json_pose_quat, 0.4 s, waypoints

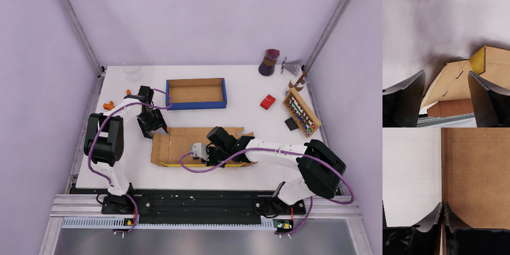R 162 -32 44, 4 58 -82, 100 0 5, 3. L 316 196 32, 13 -21 -97, 39 -89 24, 60. Camera -179 25 966, 49 2 -87, 1 -100 -2
{"right": {"position": [0.162, -0.032, 0.044], "rotation": [0.195, -0.668, -0.679, -0.231], "gripper": 0.003}, "left": {"position": [0.316, 0.196, 0.032], "rotation": [0.116, 0.971, 0.204, 0.043], "gripper": 0.060}}

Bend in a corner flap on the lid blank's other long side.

{"right": {"position": [0.161, -0.035, 0.039], "rotation": [0.194, -0.670, -0.681, -0.224], "gripper": 0.000}, "left": {"position": [0.332, 0.189, 0.052], "rotation": [0.048, 0.971, 0.229, 0.048], "gripper": 0.053}}
